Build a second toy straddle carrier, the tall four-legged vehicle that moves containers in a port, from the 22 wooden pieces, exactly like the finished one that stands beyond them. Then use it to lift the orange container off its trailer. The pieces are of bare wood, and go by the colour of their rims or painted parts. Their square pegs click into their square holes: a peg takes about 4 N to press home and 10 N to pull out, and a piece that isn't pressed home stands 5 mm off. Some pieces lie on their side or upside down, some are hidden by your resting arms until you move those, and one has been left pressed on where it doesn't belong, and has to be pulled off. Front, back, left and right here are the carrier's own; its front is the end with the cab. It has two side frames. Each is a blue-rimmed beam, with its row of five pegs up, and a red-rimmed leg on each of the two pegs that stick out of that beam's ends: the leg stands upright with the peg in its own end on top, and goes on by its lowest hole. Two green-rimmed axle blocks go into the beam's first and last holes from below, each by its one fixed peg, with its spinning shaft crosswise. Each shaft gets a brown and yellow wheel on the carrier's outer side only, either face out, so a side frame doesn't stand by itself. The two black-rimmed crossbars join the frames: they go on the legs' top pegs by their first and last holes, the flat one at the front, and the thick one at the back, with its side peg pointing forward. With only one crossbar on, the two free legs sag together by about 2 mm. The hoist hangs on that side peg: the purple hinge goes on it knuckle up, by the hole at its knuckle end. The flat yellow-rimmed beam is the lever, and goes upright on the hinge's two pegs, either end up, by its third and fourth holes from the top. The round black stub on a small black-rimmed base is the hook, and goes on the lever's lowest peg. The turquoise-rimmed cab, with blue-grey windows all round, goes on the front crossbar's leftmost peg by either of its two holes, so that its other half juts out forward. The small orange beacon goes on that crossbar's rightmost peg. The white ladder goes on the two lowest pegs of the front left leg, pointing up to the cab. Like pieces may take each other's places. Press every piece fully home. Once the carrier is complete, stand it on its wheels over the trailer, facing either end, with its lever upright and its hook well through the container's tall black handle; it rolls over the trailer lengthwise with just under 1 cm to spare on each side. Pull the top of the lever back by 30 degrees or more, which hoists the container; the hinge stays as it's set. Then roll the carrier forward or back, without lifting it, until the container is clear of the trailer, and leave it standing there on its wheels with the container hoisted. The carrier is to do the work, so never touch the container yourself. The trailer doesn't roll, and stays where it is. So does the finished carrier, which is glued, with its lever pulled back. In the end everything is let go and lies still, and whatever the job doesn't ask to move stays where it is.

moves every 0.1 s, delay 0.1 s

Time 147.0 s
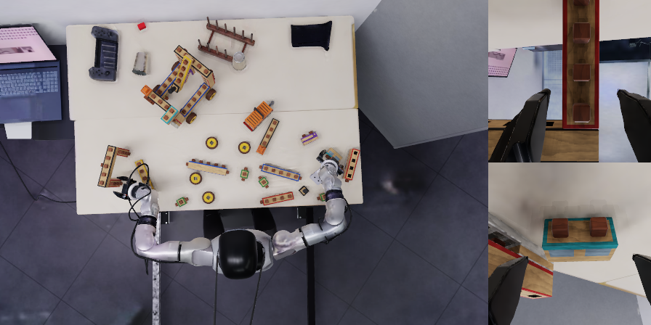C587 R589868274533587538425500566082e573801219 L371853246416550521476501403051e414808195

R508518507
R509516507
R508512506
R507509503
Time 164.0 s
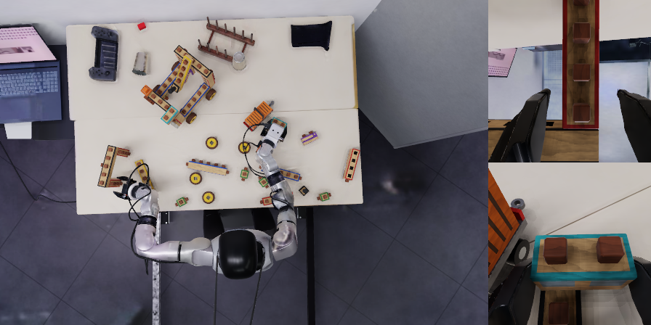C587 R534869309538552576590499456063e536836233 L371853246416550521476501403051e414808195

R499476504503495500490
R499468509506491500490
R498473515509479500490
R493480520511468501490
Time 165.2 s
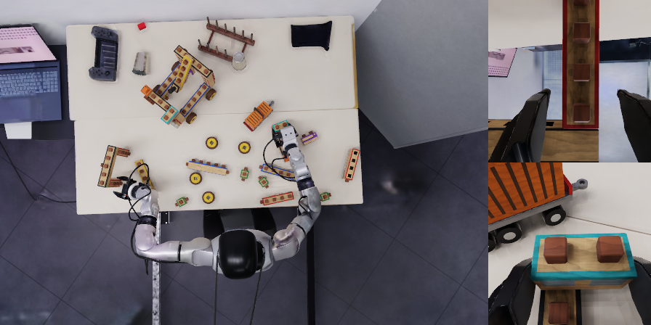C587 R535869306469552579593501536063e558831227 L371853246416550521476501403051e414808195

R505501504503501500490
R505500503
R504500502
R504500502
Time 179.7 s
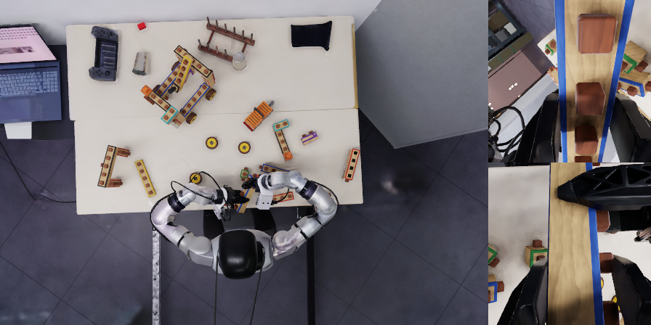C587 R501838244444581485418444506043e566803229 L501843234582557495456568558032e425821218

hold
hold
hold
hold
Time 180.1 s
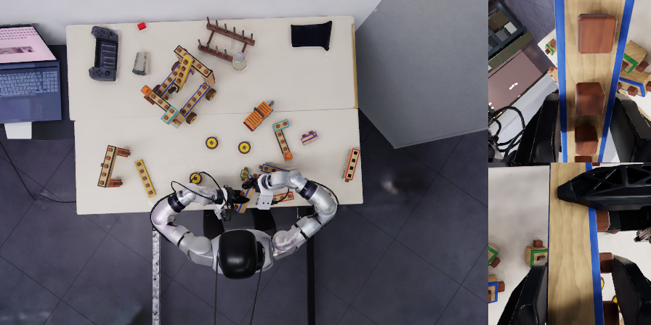C587 R501838244443581485418444506044e566803229 L501843234582557496455568558032e425821218

R499500500500500501521
R499500500500500501521
R500500500500500500518
R502502499 L502496500
R502502499 L501496500
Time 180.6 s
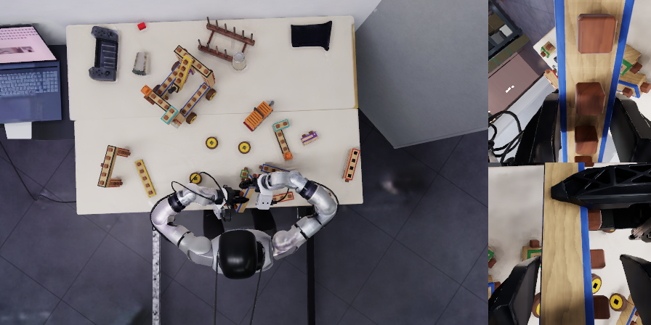C587 R500837244442580485418443506063e566803229 L500844234581559496454567559032e425821218

L501497500
hold
R505495501
R509489502
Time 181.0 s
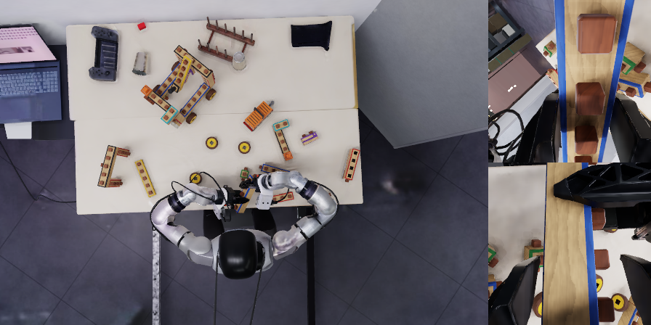C587 R501837244443581485418444506063e567802228 L501843233581558496455567559032e424820217

R512481503 L486503502497494504490
R513477504 L472506502494488509490
R511480503 L451511502491480516490
R509485502 L441511499488477519490
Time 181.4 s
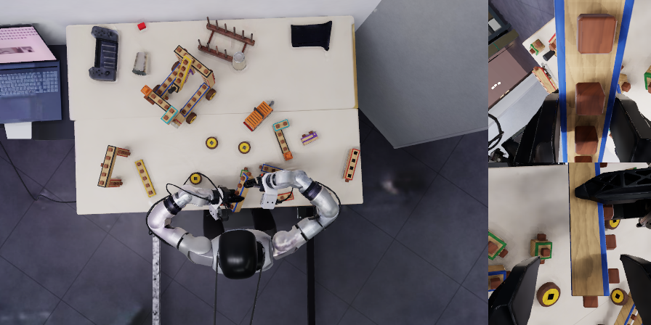C587 R505831245444581485417444506063e568800227 L491845235575566503440565547032e420815212

R505491502 L434513500487474521490
R502495501 L435512499486474520490
R500497501 L433514498486473521490
R500498501 L431515499485472522490
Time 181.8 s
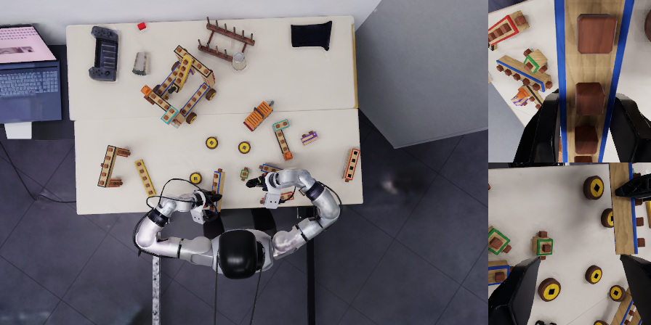C587 R507830245444581484417444506063e568799226 L467850236551585513414549514032e415805200

R500498501 L429516499485471522490
R500498501 L428517499485471522490
L426517499485470523490
L425516499485470523490
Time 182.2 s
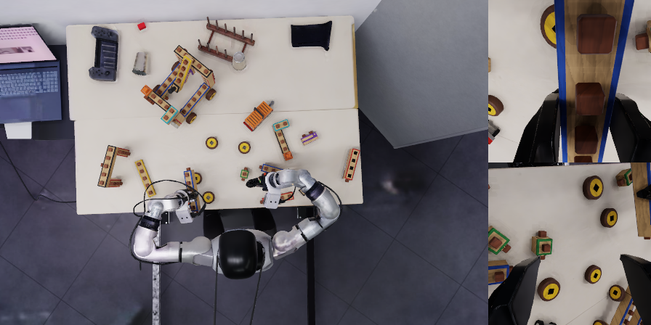C587 R507829245443581484418444506063e568799226 L443855237521597511406523476032e415800195

L438516498488476519490
L452516498491481514490
L473515497494490509490
L484514497497495506490
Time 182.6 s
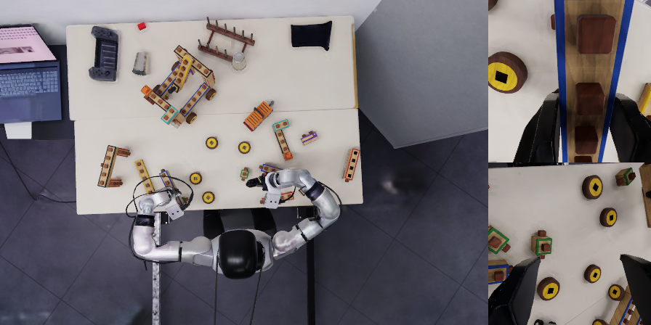C587 R507829245443581485418443506063e568799226 L426861238502600503412503452032e415802196

L492509497498499503490
L493505497
L495502497
L495501497
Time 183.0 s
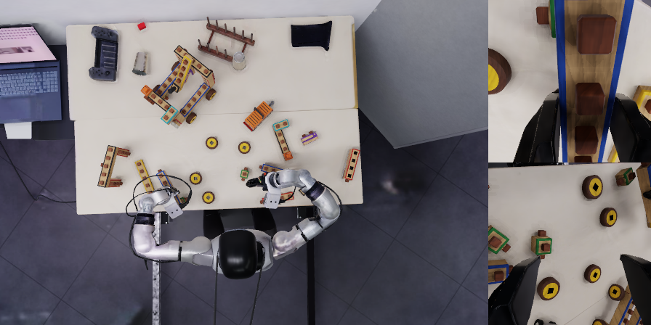C587 R507829245443581485418443506063e568799226 L425862238502600502412503452032e415803197

L495501497
L495501497
L496501497
L497501498
L498501499
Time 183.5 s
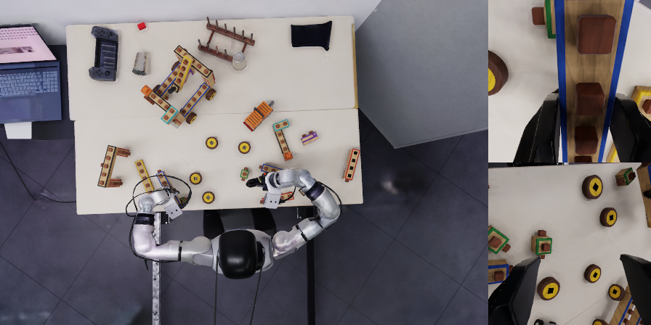C587 R507829245443581485418443506063e568799226 L425862237501600502412502452032e415803197

hold
hold
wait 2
L503500502
L507500504
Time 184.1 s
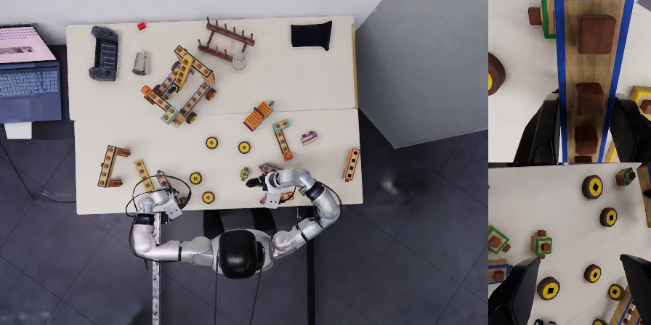C587 R507829245443581485418443506063e568799226 L424863237500600501412501452032e415803197

L510501505
L512503506
L509504504
L507503503
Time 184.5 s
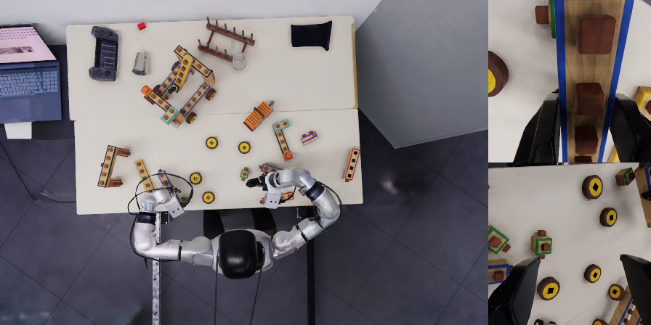C587 R507829245443581485418443506063e568799226 L426864238500600501413500451032e415804198

L504502502
L503501501
L502501501
L502500500
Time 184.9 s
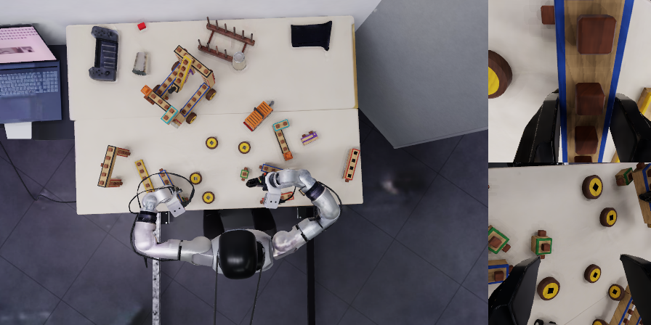C587 R507829245443581485418443506063e568799226 L427864239500600501413500451032e415805198

L502500500
L502500501
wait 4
L501500500500501500490
L502500499
hold
hold
L500501499
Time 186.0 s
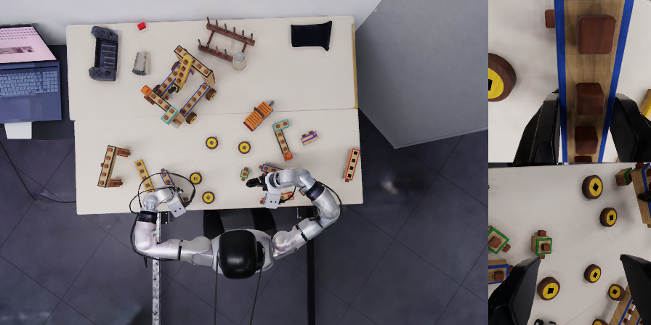C587 R507829245443581485418443506063e568799226 L428864239500600501412501452032e415805198

L500502499
L499502499
L499502500
L499502500
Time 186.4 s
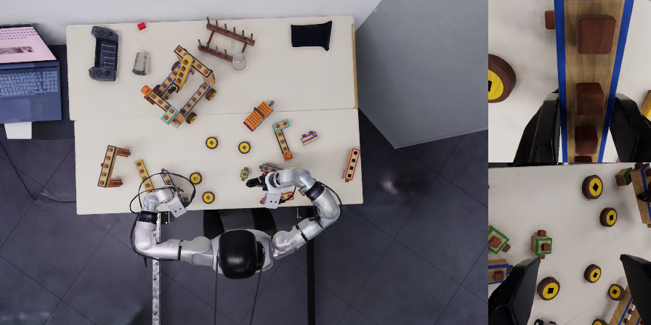C587 R507829245443581485418443506063e568799226 L428865238500600501412501453032e415805198

L499503499
L500503499
L500504499
L500505499
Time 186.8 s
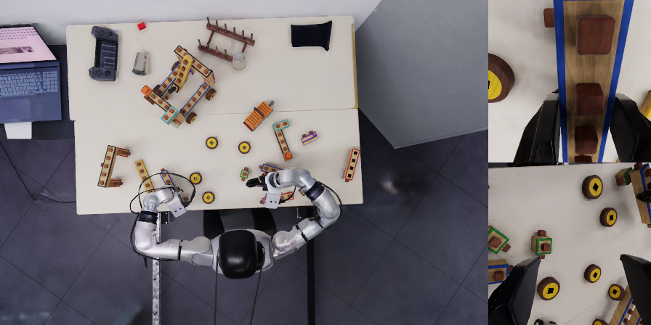C587 R507829245443581485418443506063e568799226 L428865239500600502412501452032e415805198

L501505500
L501504500
L500502499
hold
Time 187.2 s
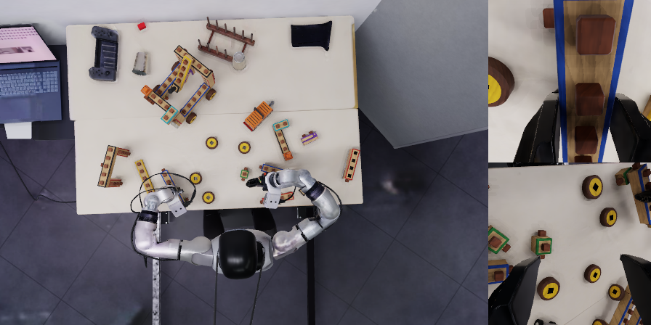C587 R507829245443581485418443506063e568799226 L428866239500600501412501453032e415806199

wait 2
L500504499
L500506498
L499507498499500501490
L500507497
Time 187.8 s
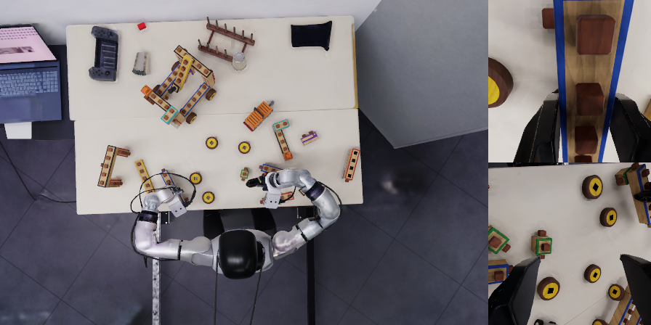C587 R507829245443581485418443506063e568799226 L428867238500600502412501452031e415806199

L499505497
L500504498
L500503497
L500503497
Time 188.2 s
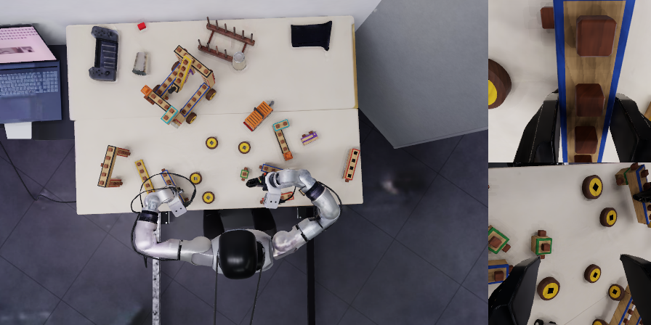C587 R507829245443581485418443506063e568799226 L428868239500600502412501452032e415806199

L500502498
L500500499
hold
L501500499
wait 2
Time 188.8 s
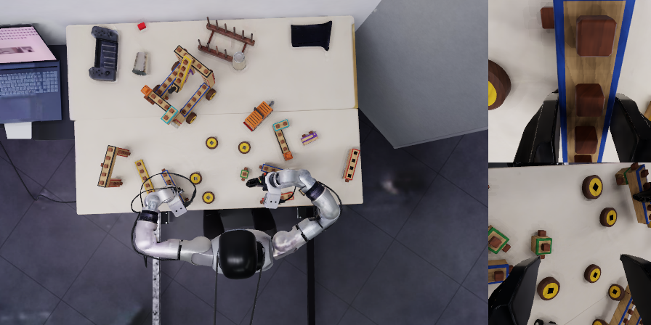C587 R507829245443581485418443506063e568799226 L428868238499600501412500452032e415806199

hold
hold
R507505503 L501493500
R514509507 L501486500
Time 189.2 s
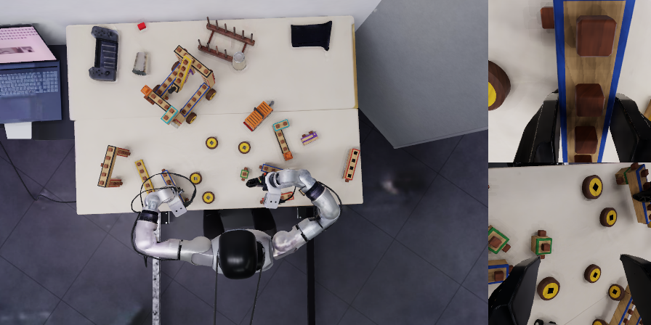C587 R508830246443581484418443506063e568800226 L428867238499600500412500453032e415805199

R523515512 L507477504502498496490
R527517514 L513472508504497493490
R524515511 L535475521509492484490
R518512508 L554481531512487476490
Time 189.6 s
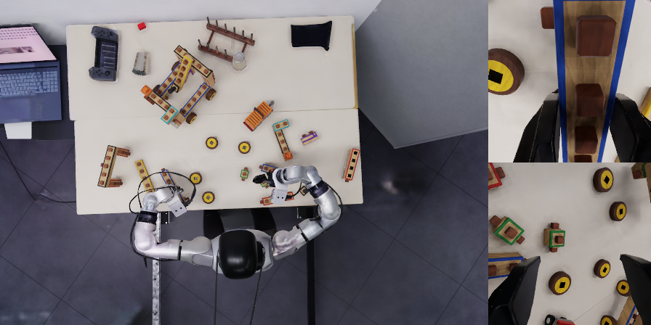C587 R515834250442580485418443507063e569801225 L435859242511599506416512447032e415805200

R510508504 L566487533509483476490
R505505501 L570488532505482479490
R502504499 L571491522499482484490
R501504499 L570494514495481487490
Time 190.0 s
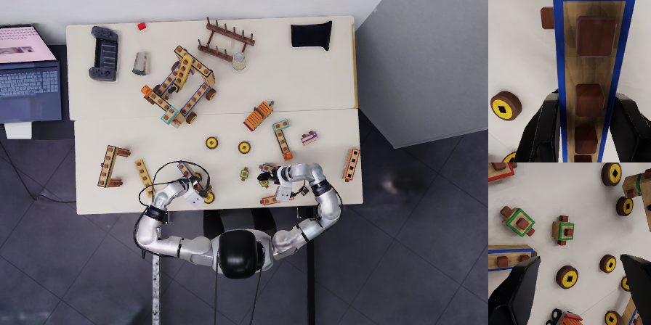C587 R517835251442580485418443506063e569802225 L457857251531594514431532435032e418810206

R501503499 L567501500490481494490
R501503499 L563508489485481499490
R500503499 L548518478480485510490
R500502499 L533525473476488518490
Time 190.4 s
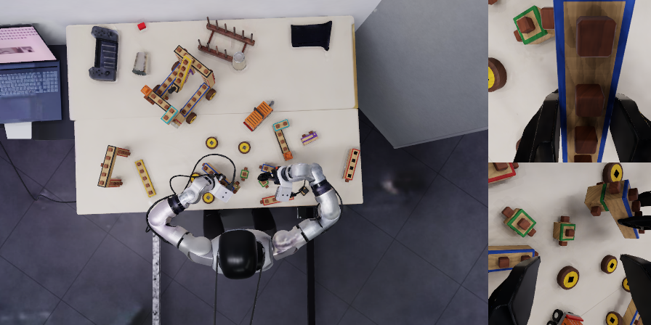C587 R517836251443581485418443506063e569802225 L482859248533594502446521418032e426817220

L514527482484492516490
L502527493492494510490
L496520502499496505490
L501512504e503498502
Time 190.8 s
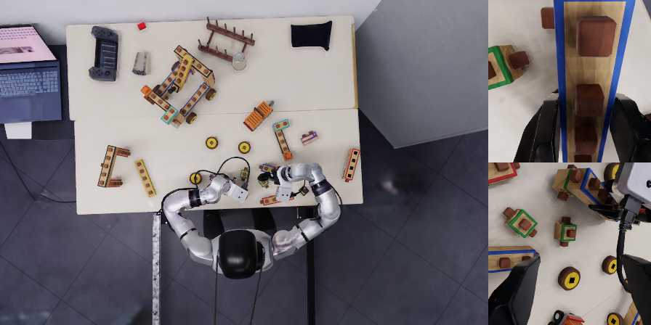C587 R517836251443581485418443506063e569802225 L485869242519597487450498413031e436820228

L502506505503500500490e501495502
L502503502
L501502501
L501502501
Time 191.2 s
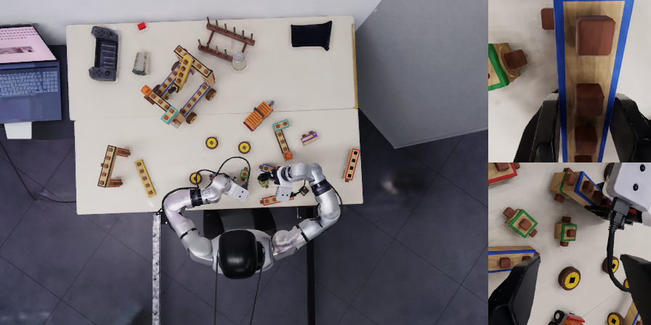C587 R517836251443581485418443506063e569802225 L485870243519598488451499413032e436820229

L501502502
L501502502
L501502502
L502502501
L502502501
L502502501
L501502501
L501502501
L501502501
L501502502
L501502502
L501502501502501500521
L502502501502501500521
L502501501501501500517
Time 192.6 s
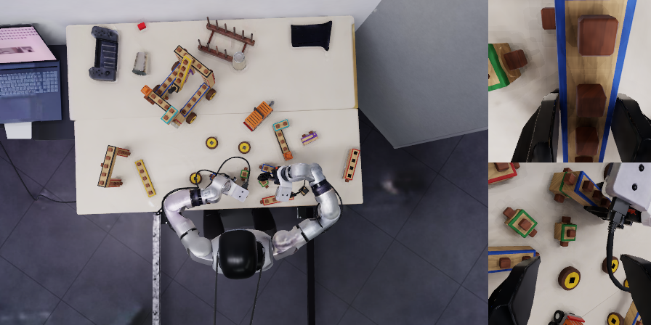C587 R517836251443581485418443506063e569802225 L485871242518598488450499413049e436820229

L502498503
L501498503
L501498502
L501498501
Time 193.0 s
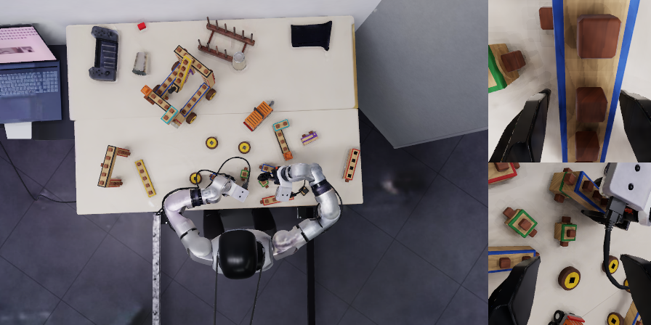C587 R517836251443581485418443506063e569802225 L485871243518598489450500413050e436820229

L499491502
L498484502
R494505499504495498489 L495473502500499499500
R487510497508489497489 L492466502
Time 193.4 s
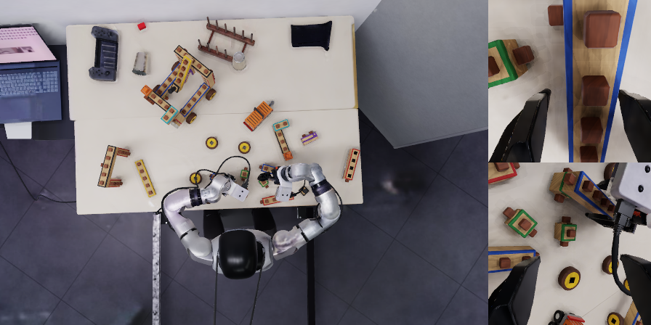C587 R517836251444581485417444505059e568803226 L484866244519598491450501413050e435817228

R476516495515481494493 L483458511498492495500
R470520494519476492500 L476454519497486491500e478471486
R467522494522474490500 L472459530495478486500e478476482
R467522495523474490500 L473466536494473482500
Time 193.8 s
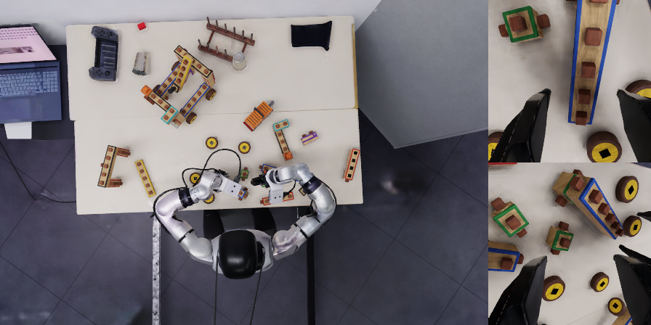C587 R506845247456589487417455468053e562807233 L475850253530595493468503405050e429810225

R467522496523474491500 L480486536494472482500
R467522497523474491500 L485500535495473483500
R468523497523474490500 L492510527497479487500
R469524497524474489500 L496513521498485491500
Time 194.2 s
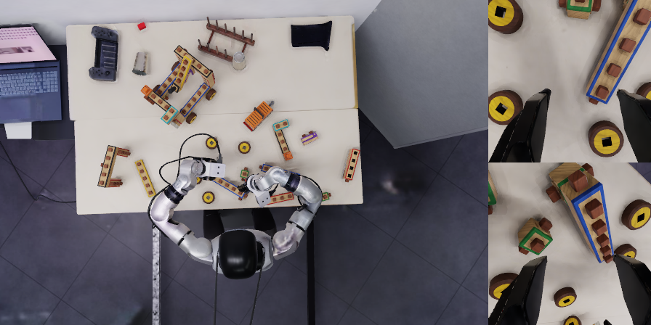C587 R494852245466594497428472437053e552812239 L469850263545589499496500400050e427810223

R472522497522476490500 L499507512499492495500
R476519499520479491500 L500502506500496497500
R482514500515484493500 L500499502
R487510502512488495500 Le499494499
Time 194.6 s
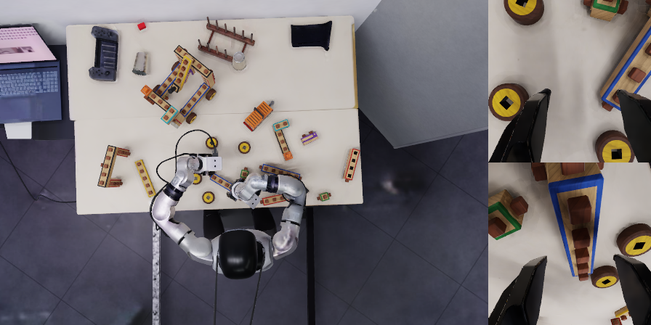C587 R485859242474596510446494416053e540815242 L469852266548587502502500400050e427812223

R494505503507494497500 Le499494499
R497502502504497499500
hold
hold
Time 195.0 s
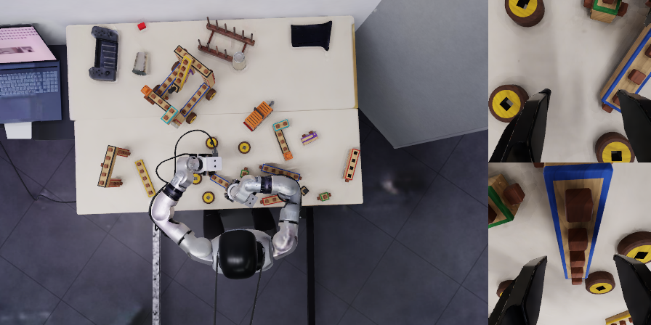C587 R483860243476596513450499414053e536816243 L470852266549587501503500400050e427811223

hold
R498499500
R499499500
hold
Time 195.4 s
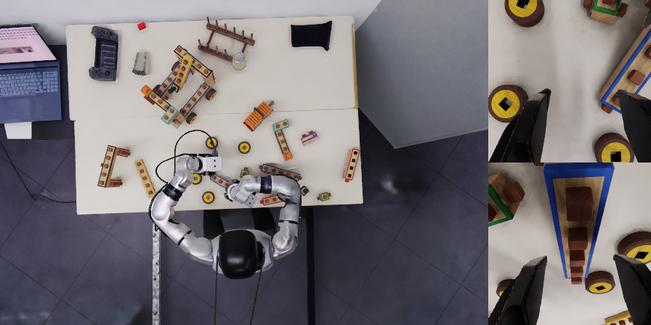C587 R483860243476596513450500413053e536816243 L469852266549587501503500400050e427811223

hold
R499502500
R499506501
R497514502
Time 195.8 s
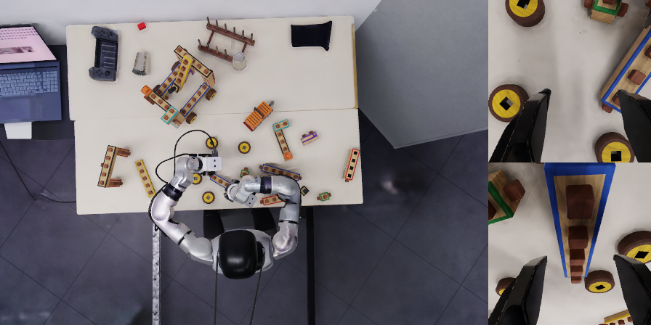C587 R483861243476596515451501413053e535817242 L469852266549587502503500400050e427811223

R497520502
R496521503
R497520504
R498515504
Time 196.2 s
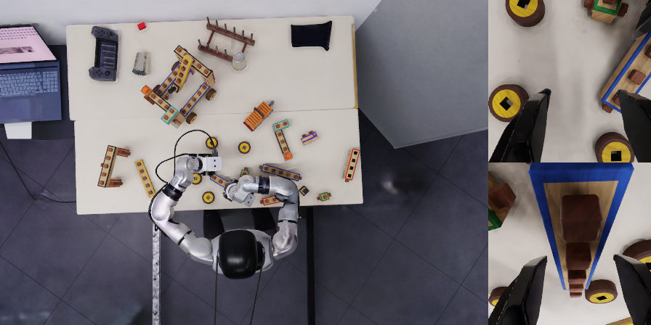C587 R481868244475596514451500413053e534820241 L469852266549587502503500400050e427811223

R499512503
R500507501500500499460
R500504499500499499460
R501502499499500500462
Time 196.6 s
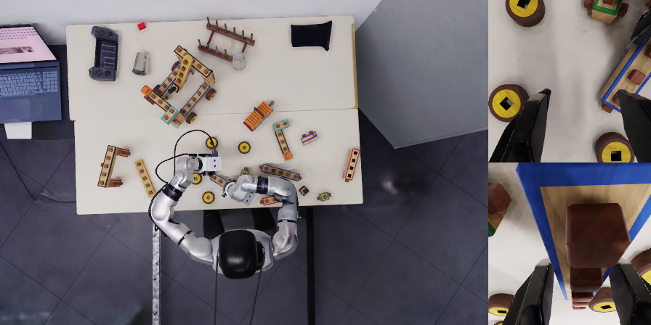C587 R481870245476596515451502413031e533822241 L469852266549587502503500400050e427811223

R501502499499500500470
R501502498499500500470
R501502498499500500470
R501502499
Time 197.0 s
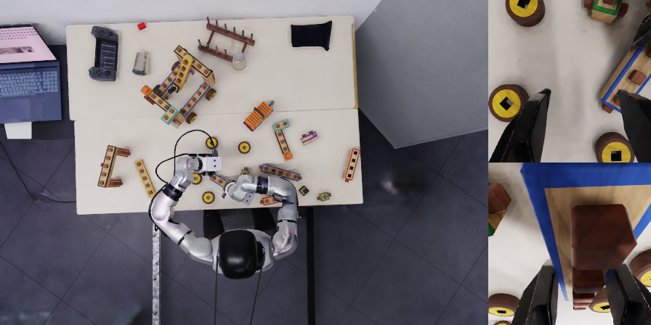C587 R481870245476596515451501413031e533822241 L469852266549587502503500400050e427811223

R501502499
R501502499
R500501499
R501501499
R501501499
R500501498
R500501499
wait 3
R500494499
R501487499
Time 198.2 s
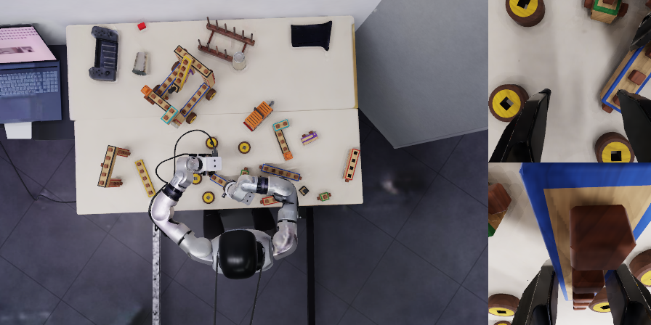C587 R481869244476596514451501413031e534820241 L469852266549587502503500400051e427811223

R505476501498504500490
R509466505497508501490
R523463511492520502490
R535463515487530503490
